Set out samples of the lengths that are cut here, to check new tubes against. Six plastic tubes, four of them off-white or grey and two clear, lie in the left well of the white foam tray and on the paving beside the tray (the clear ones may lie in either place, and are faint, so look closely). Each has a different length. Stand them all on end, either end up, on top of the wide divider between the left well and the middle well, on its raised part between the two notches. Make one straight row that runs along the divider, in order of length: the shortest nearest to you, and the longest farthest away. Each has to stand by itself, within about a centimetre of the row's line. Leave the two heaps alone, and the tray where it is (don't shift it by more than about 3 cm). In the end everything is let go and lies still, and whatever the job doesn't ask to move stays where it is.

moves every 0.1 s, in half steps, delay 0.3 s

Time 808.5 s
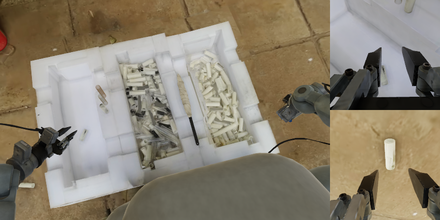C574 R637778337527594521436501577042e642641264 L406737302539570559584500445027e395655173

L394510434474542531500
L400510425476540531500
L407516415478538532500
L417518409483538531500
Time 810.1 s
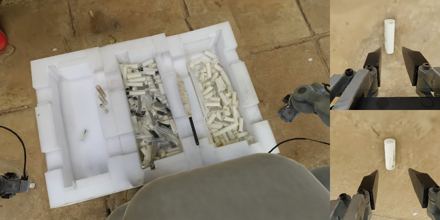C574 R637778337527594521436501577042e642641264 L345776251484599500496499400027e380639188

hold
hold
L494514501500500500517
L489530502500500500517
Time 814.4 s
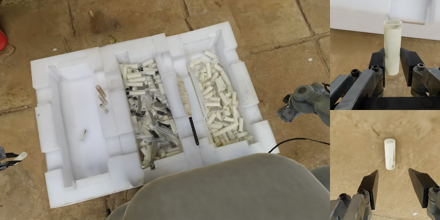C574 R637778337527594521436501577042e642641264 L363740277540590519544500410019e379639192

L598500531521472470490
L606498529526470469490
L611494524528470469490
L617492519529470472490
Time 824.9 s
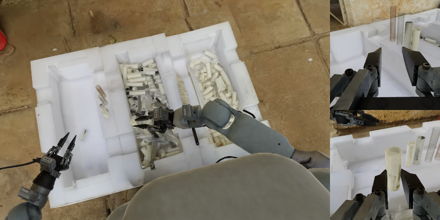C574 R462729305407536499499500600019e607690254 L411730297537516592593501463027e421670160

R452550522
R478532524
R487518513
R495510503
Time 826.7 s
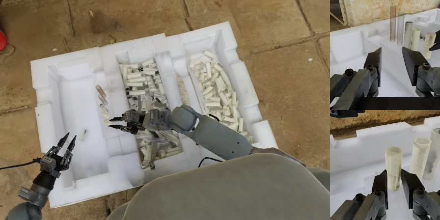C574 R439743309406534502503500600019e585699258 L411730297537516592593501463027e421670160

R503508503
R502508500
R502510500
R500500500
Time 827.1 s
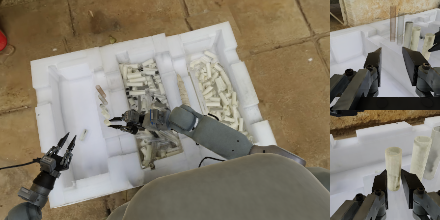C574 R439744309406533502502500600019e585698260 L411730297537516592593501463027e421670160

R500500500500500500490
hold
hold
hold
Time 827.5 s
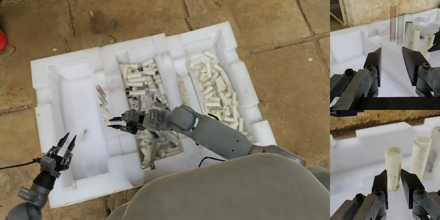C574 R439744309406533502502500600019e585698260 L411730297537516592593501463027e421670160

hold
R500502500500500500514 L500508502491500502509
R500502500500500500509 L499514504485500505509
R500502500500500500506 L498518508469494509507
L498524510456490512500
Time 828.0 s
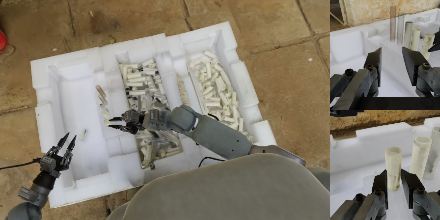C574 R439744309406533502502500600019e585698260 L411731296536517592593500463028e421670159

R504496499 L506516512452484511500
R508494500 L505514514448478511500
R521490499e525490506 L512512511450472505500
R531486499e534488502 L511504513454468504500e501528523
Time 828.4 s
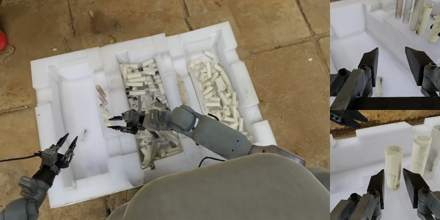C574 R439744309406533502502500600027e585698260 L408738297528543586595497470036e417665157

R548476499 L511506515459462499500
R558466497 L512502519462458495500
R579456504 L510504517465454490500e365450588
R589446506 L500518500457452490500e357444610
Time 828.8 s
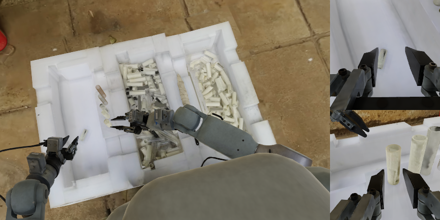C574 R444742308406533502502500600026e591696260 L407744297508574567600493496036e413664160

R582446511 L505528489454444485500e415496608
R568452510 L500526490455438483500e466544603
R544468504e533482483 L501520494462436479500e500564590
R530480505e518492484 L503516505472436477500e510560578
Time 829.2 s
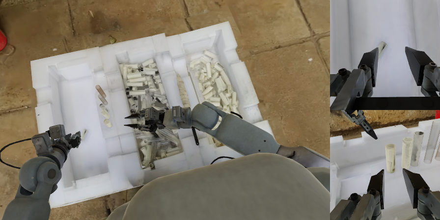C574 R461733309406533502502500600026e604691257 L408745299496588548594487531036e401665175

R512490501 L499512512484440480500
R505496503 L498512508486442480500
L499514506490442479500e502518535
L494510509494440482500e492502527
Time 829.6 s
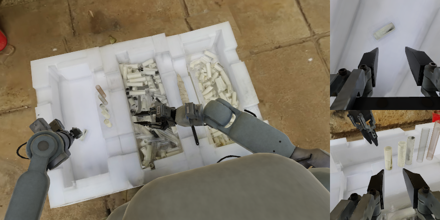C574 R467729310406533502502500600026e610687255 L409749298494596527572486568036e398672188

L493514503495440485500
L501514504498440481500
L501514502502440482500e509508496
L496514501502438484500e500498492
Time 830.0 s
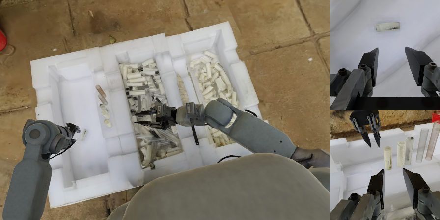C574 R467728310406533502502500600026e611687255 L408752298498598519535483592036e400677194

L497516497503440488500
L502516499505438489500
L504516499507438489500e531518481
L501514502508438492500e531516481
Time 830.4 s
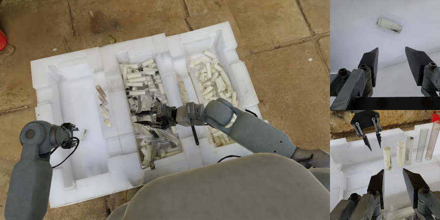C574 R468728310406533502502500600026e611687255 L408754299502598520490480598036e404680194

L500514500508438494500
L504516499508438494500
L504516499507440497500
L504516501506440499500e638568516
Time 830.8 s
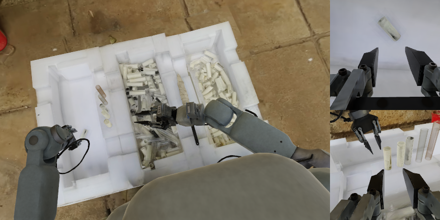C574 R468728310406533502502500600026e611687255 L408758299498597525447478582036e412685191

L506514501504450499500e669574531
L514512503503458495500
L498504508504470499500
L503504507503482497500
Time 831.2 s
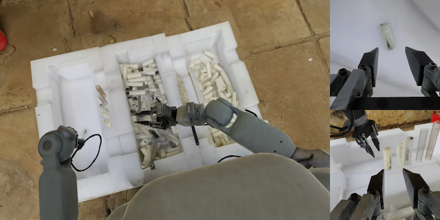C574 R468728310406533502502500600026e611687255 L407761299487596526418475552036e431694191

L499502504500492498500
L499498504
hold
hold
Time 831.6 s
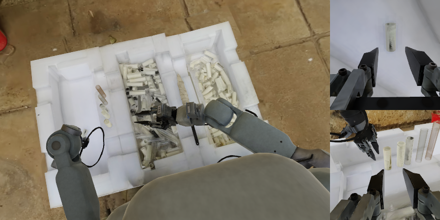C574 R468728310406533502502500600026e611687255 L408763299484596524410475536036e451701196

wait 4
L497514505
L494530509
L491550512500498500500
L489562514e531508526
L491560512e525506524
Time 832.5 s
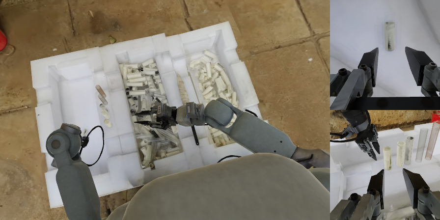C574 R468728310406533502502500600026e611687255 L407764300484596525409476535036e452702198

L492550508
L492536506
L497528505
L497518505
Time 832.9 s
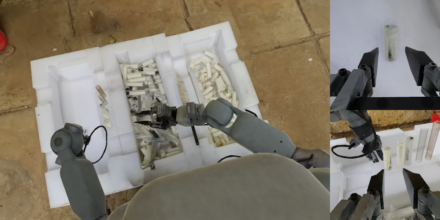C574 R468728310406533502502500600026e611687255 L405775303484596525409476534036e456703202

L497510503
L498504501
hold
hold
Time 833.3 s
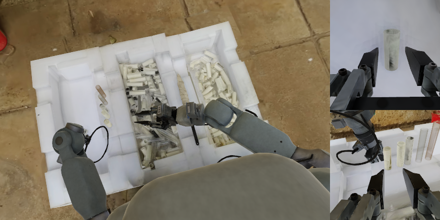C574 R468728310406533502502500600026e611687255 L405780304484596524409476534036e456703204

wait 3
L500500500500500500465
L500500500500500500465
L500500500500500500476
L500500500500500500483
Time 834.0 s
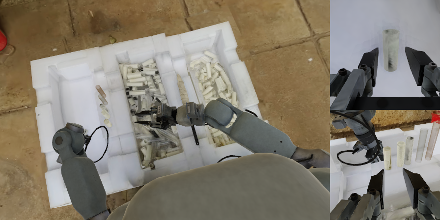C574 R468728310406533502502500600026e611687255 L404780304484596524409476534030e456703204

L500500500500500500483
L500500500500500500483
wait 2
L502496499
L503490497
L506474493
L507460487
L509452488500526502490
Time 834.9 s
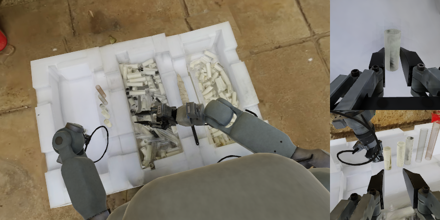C574 R468728310406533502502500600026e611687255 L404779304484596525409476534019e456703204

L511452490498552501490
L507460487493564503490
L509464490493564503490e392470471
L511468490491564504490e390466477
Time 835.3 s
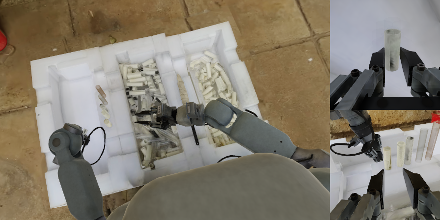C574 R468728310406533502502500600026e611687255 L406772303487596526414476545019e451702200

L507470489490564508490
L512472494492564508490
L511470498491564510490e405456502
L511470496492562515490e399446503
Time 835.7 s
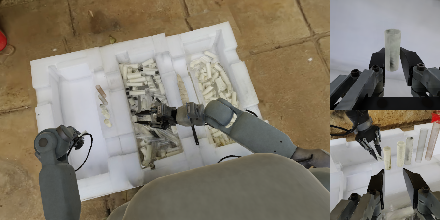C574 R468728310406533502502500600026e611687255 L408765301497597525444478580019e431696194

L507472496494564517490
L515474495494564517490
L513472497496562518490e424444509
L513472497499562520490e423434505
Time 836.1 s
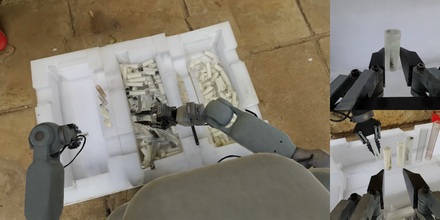C574 R468728310406533502502500600026e611687255 L410759300499598520486480597019e413687195

L509472496503562523490
L519474496507562524490
L520474494509560525490
L526478487511560523490e454432479
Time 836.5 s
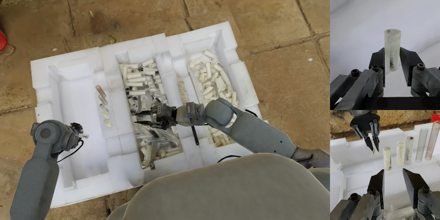C574 R468728310406533502502500600026e611687255 L412754299494598520532483593019e400676195

L525476489513558522490e454424475
L526478484517556523490
L530480484522556521490
L534482479524554520490
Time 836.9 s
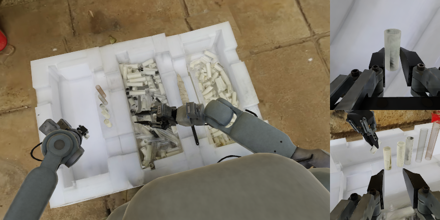C574 R468728310406533502502500600026e611687255 L414748300487594532570486570019e391665192

L533480481528552519490
L538482476533550516490
L541486475538548515490
L544494469540542511490e491450494
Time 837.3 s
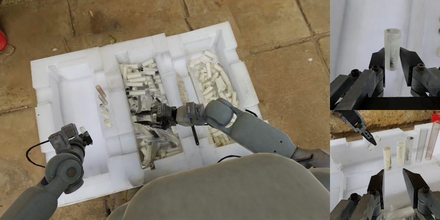C574 R468728310406533502502500600026e611687255 L418742300489583554593490535019e383647187

L545500467543538508490
L545504465547532503490
L547506468549526499490
L550516481552516498490
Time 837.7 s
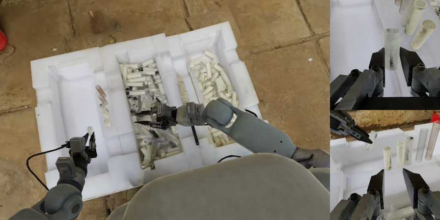C574 R468728310406533502502500600026e611687255 L427736299504561580600495499019e380633185

L552526496552510498490e609640421
L530534519531504499490e593616452
L500542537510498500490
L489520539
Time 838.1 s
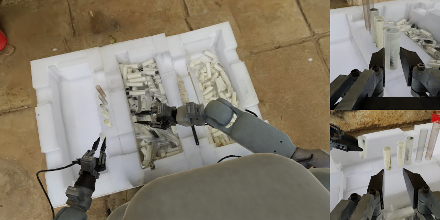C574 R468728310406533502502500600026e611687255 L440735295520526595598499480019e389646175

L497512522
L501508506e514510491
Le512506491
hold
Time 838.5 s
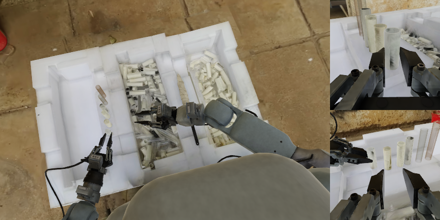C574 R468728310406533502502500600026e611687255 L442741301520517596598500479019e401662170

hold
hold
hold
hold
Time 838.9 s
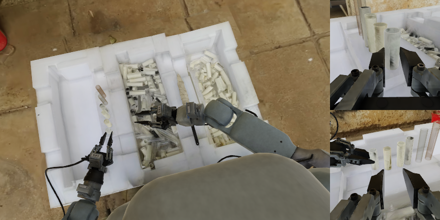C574 R468728310406533502502500600026e611687255 L442742301520516596598500479019e403664170

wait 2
L500502502
L498504508
L498504508
L498504510e518512492
L500506508e523516489
L497504505
L497506503
L500506502
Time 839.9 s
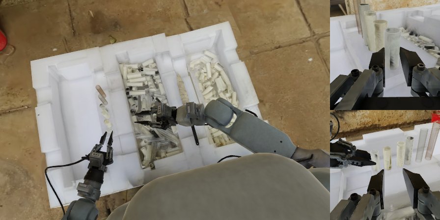C574 R468728310406533502502500600026e611687255 L442743303521517596598500479019e404665170

L501506504e521512489
L501504504e526514487
L498506501
L496506499
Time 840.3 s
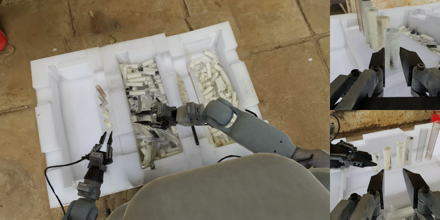C574 R468728310406533502502500600026e611687255 L442744303521517596598500479019e406666169

L500506500
L500508500e521510490
L500500500
L500500500
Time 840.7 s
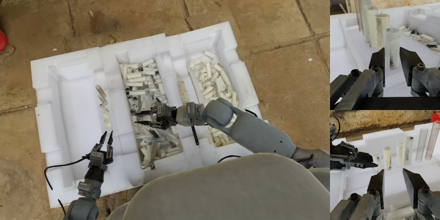C574 R468728310406533502502500600026e611687255 L441745303521516596598500479019e409668167

hold
hold
hold
L500500500500500500514
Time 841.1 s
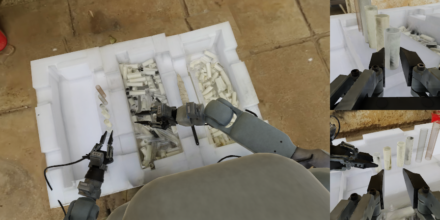C574 R468728310406533502502500600026e611687255 L442745303521516596598500479019e411669166

L500500500502500500509
L500500500502500500507
hold
hold
hold
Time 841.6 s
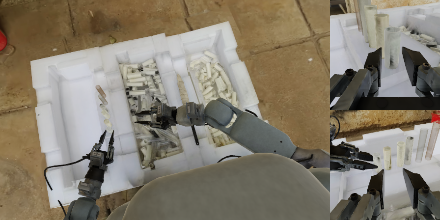C574 R468728310406533502502500600026e611687255 L442745303521516596598500479027e412669166

hold
hold
L499498496
L498498491
L496494474
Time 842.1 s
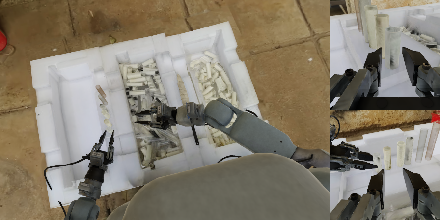C574 R468728310406533502502500600026e611687255 L442745303521516597598501479027e412669166

L491490461
L475480439e507456454
L458472423e507440444
L424464423
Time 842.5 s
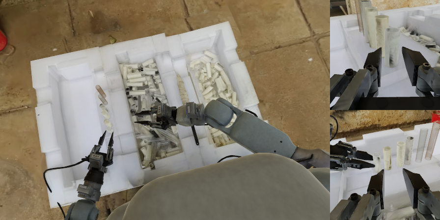C574 R468728310406533502502500600026e611687255 L441744300521515597598501479027e411667164

L399462433
L403464451e487440474
L422476457e514464468
L443486470
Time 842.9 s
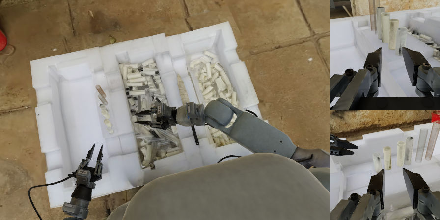C574 R468728310406533502502500600026e611687255 L430737287520515597598500480027e410656157

L461490483
L486496491e520502486
L496500493e524508485
L497502497
